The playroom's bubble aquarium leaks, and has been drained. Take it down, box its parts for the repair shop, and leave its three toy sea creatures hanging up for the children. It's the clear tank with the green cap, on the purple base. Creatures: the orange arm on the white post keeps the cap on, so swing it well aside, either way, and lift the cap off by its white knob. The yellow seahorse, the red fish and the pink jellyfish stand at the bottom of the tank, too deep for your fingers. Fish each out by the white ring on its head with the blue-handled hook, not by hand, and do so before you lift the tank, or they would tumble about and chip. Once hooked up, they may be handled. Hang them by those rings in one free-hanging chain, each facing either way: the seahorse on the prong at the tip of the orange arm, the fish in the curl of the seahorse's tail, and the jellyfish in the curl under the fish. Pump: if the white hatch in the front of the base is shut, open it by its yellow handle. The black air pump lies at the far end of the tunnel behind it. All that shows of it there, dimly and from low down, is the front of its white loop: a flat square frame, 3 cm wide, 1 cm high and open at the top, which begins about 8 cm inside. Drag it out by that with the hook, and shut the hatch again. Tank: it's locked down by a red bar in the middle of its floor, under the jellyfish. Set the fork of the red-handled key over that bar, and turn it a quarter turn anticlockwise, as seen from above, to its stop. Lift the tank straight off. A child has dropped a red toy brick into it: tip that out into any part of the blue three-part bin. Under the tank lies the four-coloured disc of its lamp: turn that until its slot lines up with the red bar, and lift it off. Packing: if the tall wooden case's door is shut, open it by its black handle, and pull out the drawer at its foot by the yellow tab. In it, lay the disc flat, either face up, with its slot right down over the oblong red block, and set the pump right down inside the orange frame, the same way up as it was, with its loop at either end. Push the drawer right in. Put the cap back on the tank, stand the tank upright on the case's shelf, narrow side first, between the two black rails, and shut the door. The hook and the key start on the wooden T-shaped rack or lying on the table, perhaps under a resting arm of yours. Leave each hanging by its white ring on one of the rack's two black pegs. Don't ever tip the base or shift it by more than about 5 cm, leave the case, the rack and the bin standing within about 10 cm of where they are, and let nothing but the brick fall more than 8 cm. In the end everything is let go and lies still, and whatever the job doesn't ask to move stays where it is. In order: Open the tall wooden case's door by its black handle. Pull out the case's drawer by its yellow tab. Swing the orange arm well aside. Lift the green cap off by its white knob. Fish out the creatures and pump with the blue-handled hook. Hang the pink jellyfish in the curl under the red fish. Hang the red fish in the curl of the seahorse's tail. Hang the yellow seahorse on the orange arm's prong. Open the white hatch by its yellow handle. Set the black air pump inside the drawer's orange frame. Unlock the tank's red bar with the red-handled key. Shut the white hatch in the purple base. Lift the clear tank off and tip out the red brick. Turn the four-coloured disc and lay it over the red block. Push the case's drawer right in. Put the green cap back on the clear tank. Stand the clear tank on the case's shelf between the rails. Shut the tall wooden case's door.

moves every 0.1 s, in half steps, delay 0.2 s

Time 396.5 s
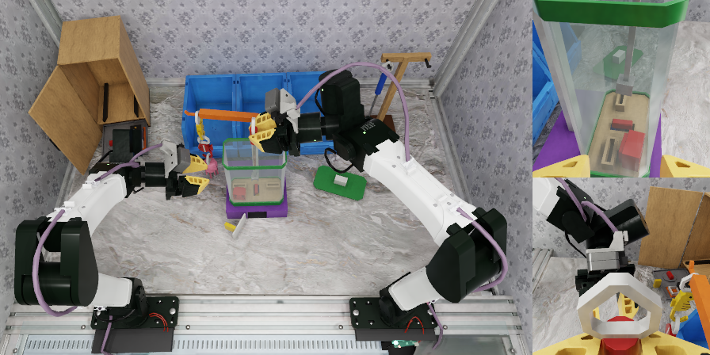C561 R490650358403522505503492600016 L464691358594530518518501402034

R516410516491544495490 L452590450481484538500
R519406511495542497490 L457576455484484532500
R526398510495546497490 L465572460484482532494
R529400514493550496490 L472572464483478534494
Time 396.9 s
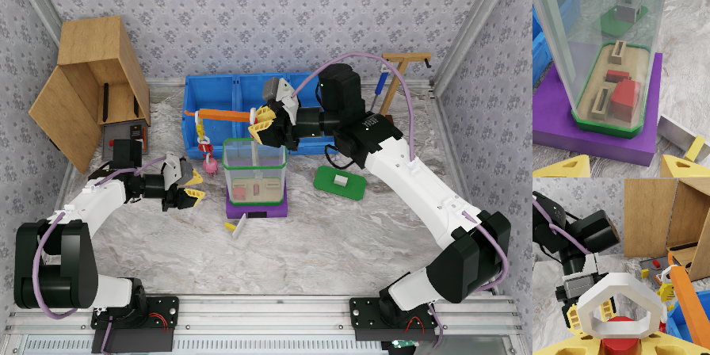C561 R490645362405527517517499598016 L459702354587545521523499403034

R527418513494544494490 L479560472484478528488
R526416515496544495490 L492548477487478527488
R524422518492544493490 L505540482492478526488
R522420522494544494490 L510538483495478525490
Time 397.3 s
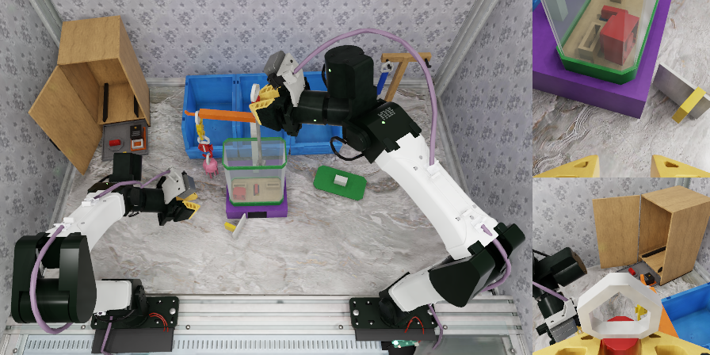C561 R492631363410527533535501594016 L455711349577559524532496405022

R526422524498540499490 L517532482496480523491
R533430523502536501490 L523526483497484521494
R536430522505534503490 L530522480498486520495
R554450526506532501490 L522518485501488514500
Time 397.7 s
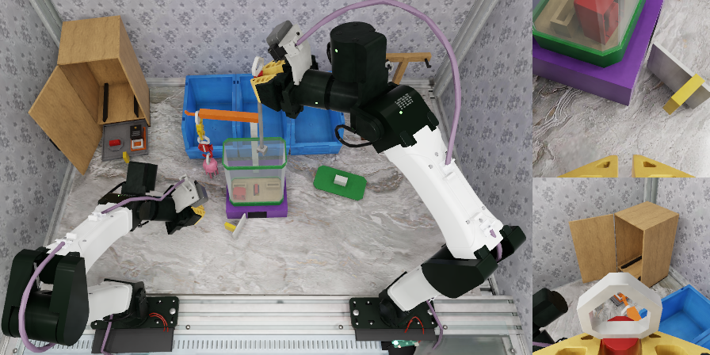C561 R493616364416526547549502587016 L459716345568569525536498407003

R575474530506532501490 L513514489500488512500
R594496537505534498490 L508512493501490507500
R591494530507530499490 L506508494502492505500
R592476520514526503490 L502502497502494501504
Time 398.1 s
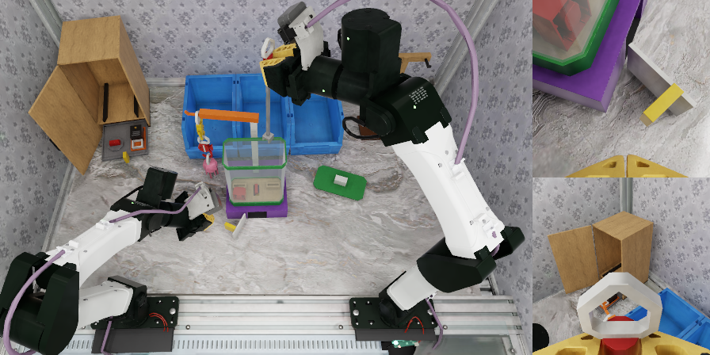C561 R499611368421526556558501581016 L465718341563574524536500407000

R593468513519522506490 L498500499
R587464512522520506490 L497498501501496498500
R584466513525516505490
R579468515527510506490
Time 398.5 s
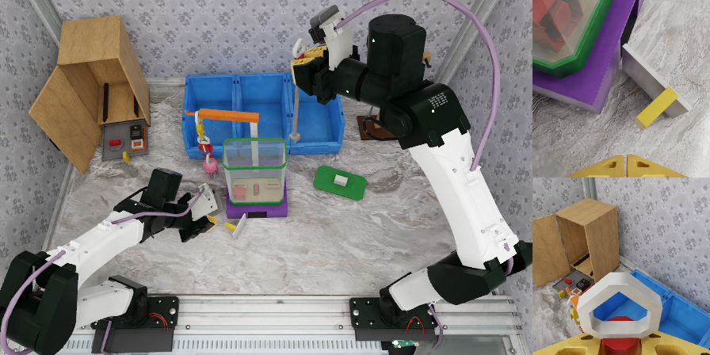C561 R513616373430528566569502572016 L466719341562575524536500407000

R573474513526508503490
R570480514527506501490
R566482514527504501490
R569488516526506499490
